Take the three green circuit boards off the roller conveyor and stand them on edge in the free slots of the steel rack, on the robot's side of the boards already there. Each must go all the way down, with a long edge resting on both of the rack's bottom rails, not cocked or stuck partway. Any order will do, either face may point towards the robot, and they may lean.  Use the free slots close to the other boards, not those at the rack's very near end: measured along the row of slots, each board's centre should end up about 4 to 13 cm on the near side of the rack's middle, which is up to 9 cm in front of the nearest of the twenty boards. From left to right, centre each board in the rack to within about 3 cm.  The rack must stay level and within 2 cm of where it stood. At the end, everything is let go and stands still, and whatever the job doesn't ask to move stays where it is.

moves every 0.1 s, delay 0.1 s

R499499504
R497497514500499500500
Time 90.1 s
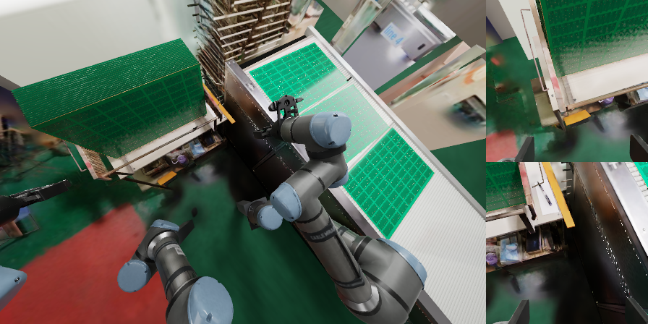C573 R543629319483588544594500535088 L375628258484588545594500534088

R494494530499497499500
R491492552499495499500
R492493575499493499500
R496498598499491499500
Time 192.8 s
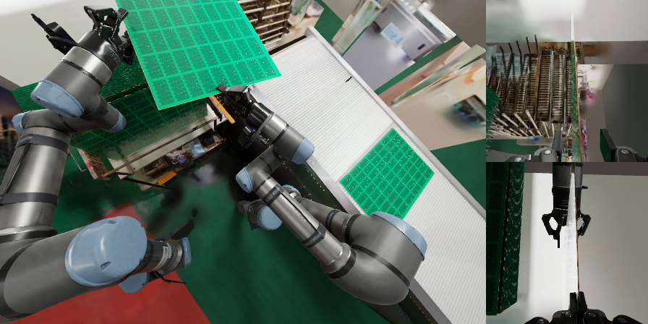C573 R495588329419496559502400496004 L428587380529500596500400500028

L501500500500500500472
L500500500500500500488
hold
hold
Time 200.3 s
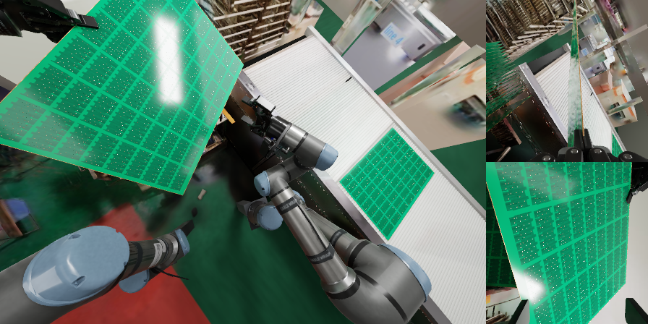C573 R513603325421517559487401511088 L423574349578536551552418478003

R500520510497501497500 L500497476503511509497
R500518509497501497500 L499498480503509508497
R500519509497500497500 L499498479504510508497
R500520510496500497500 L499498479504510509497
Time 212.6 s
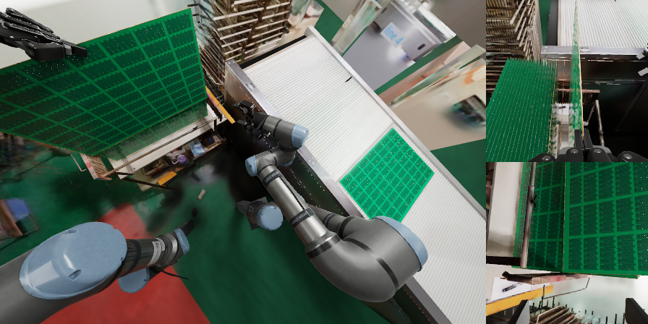C573 R512641344428545553468411532088 L411585341562565543560495420003

hold
L502501501
L502501500
L503501500499500501497
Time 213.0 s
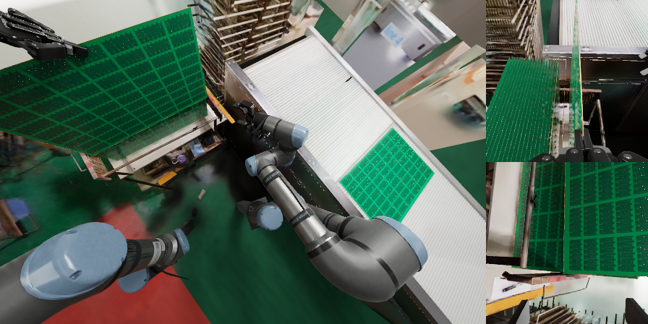C573 R512641344428545553468411532088 L411586341561566544561496421003

L503502501
L503502501
L503502501
L502503501
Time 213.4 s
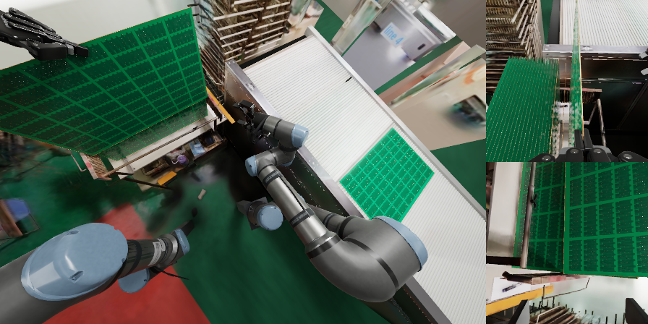C573 R512641344428545553468411532088 L411585341561566544561496421003

L502503501
L502503501
L502503500
L502503500
L502503500
L502503500
L502503500
L502503500
L502503500
L502503500
L502503500
L502503500
L498500497
L495497494500501499497
L494497494
L493496494
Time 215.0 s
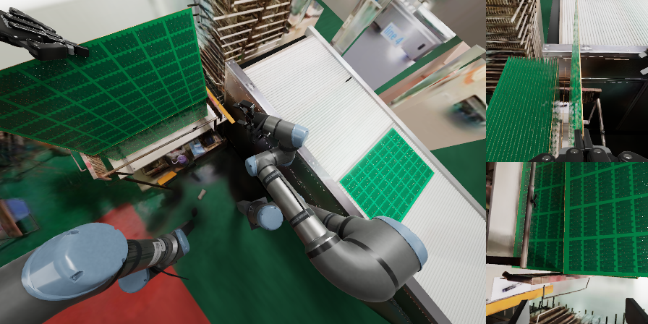C573 R512641344428545553468411532088 L411586341561566543561496421003

L494495495
L496496497
L498498498
L500499500
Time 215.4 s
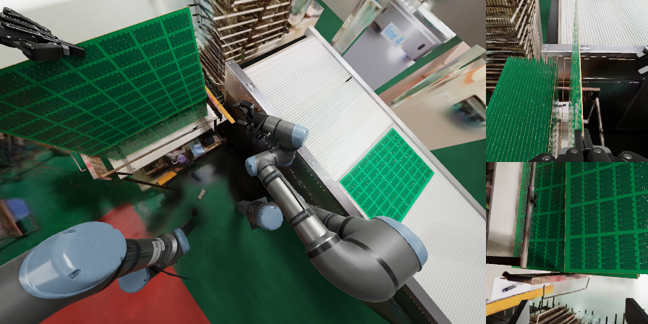C573 R512641344428545553468411532088 L410585340562566543560496420003

hold
L501501501
L502502501
L502502501
L502501500
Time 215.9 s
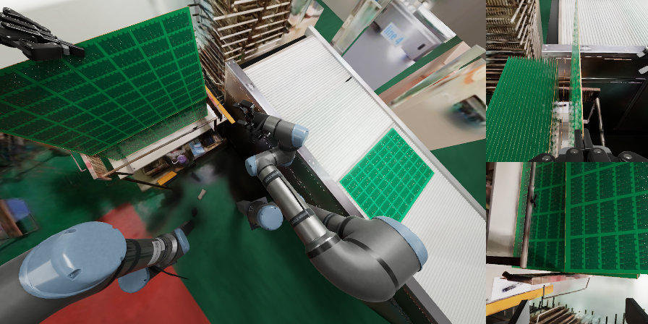C573 R512641344428545553468411532088 L410585340562566543560496420003

hold
L502499499
L501498499
hold
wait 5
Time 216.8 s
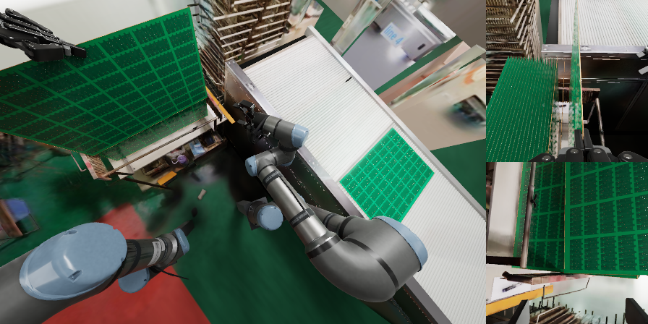C573 R512641344428545553468411532088 L410585340562566543560496420003

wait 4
L500502500
L501502500499500501497
L501502500
L501503500
L502503501
L502503501
L502503502
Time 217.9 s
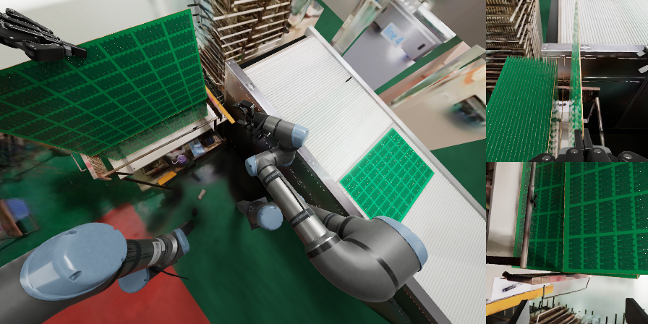C573 R512641344428545553468411532088 L410585340561567543560496420003

L502503502
L503503502499500501497
L503503502
L503503502
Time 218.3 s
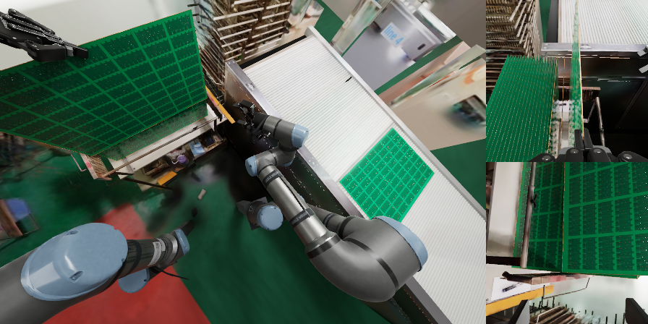C573 R512641344428545553468411532088 L411586340561567543560496420003

L502503502
L501502501
hold
hold
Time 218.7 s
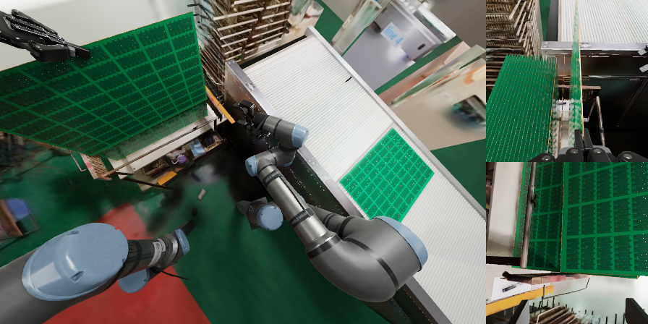C573 R512641344428545553468411532088 L411587341560568542560496420003

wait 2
L502503502
L504505503499500501497
L506510504
L508514505498500502497
L508517505
L507519504
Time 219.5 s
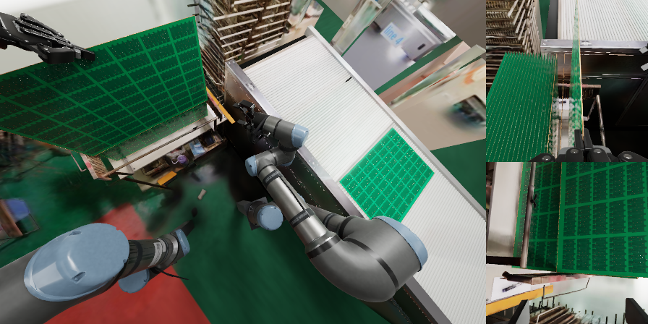C573 R512641344428545553468411532088 L413589342560569541561495421003

L506520503499500502497
L505521502
L504518501
L502519500
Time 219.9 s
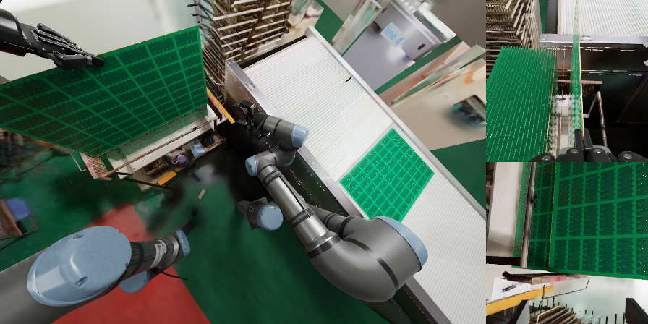C573 R512641344428545553468411532088 L414595343559570541561495421003

L502519500
L501521499
L501522499
L500523499
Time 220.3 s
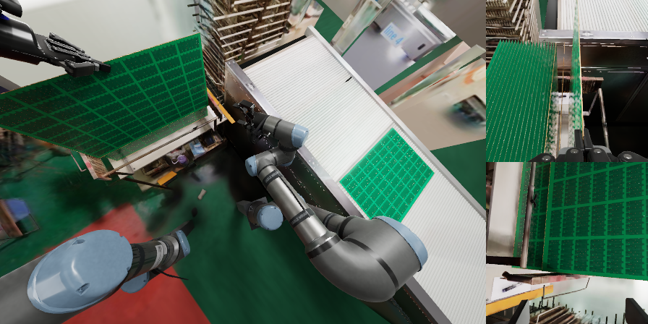C573 R512641344428545553468411532088 L414600343559570541561496421003

L500522499
L500522499
L500522499
L500523499
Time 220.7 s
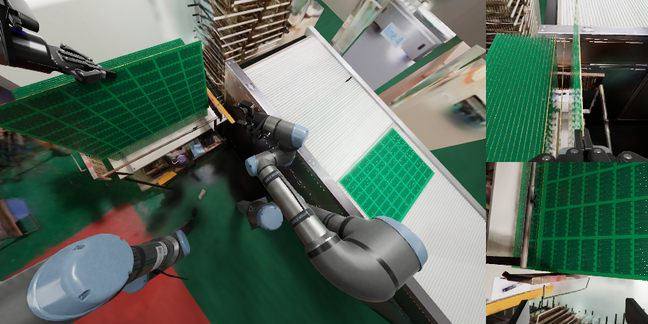C573 R512641344428545553468411532088 L414606343559570541561496421003

L500523499
L500523499
L500523499
L500523499
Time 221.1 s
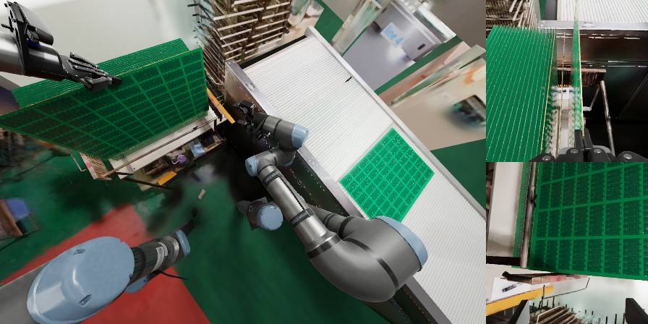C573 R512641344428545553468411532088 L414612343559570541561496421003

L500517499
L500517499
L500518499
L500520499
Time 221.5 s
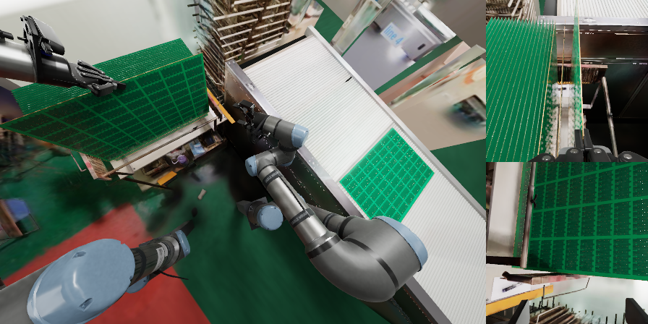C573 R512641344428545553468411532088 L414617343558570541561496421003

L500521499
L500522499
L500523499
L500519499
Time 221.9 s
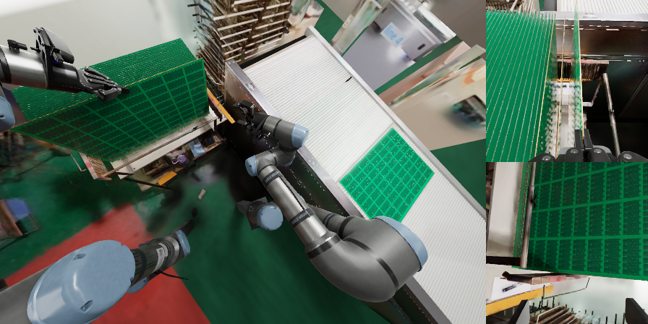C573 R512641344428545553468411532088 L414622343558570541561496421003

L500519499
L500520499
L500521499
L500522499
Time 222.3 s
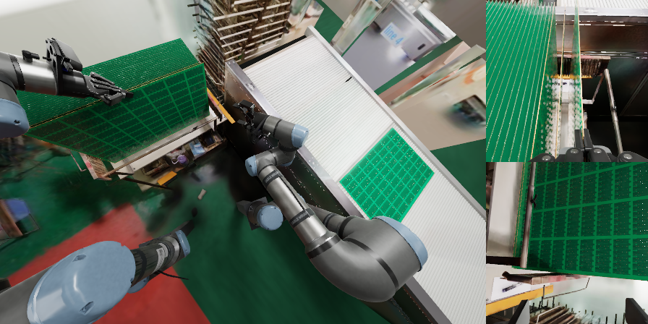C573 R512641344428545553468411532088 L414627343558570541561496421003

L500518499
L500517499
L500517499
L500516499
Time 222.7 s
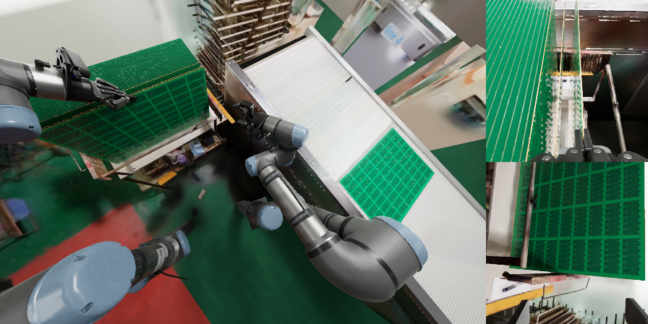C573 R512641344428545553468411532088 L414632343558570541561496421003

L500514499
L500510499
L500505500
L500502500500500500514
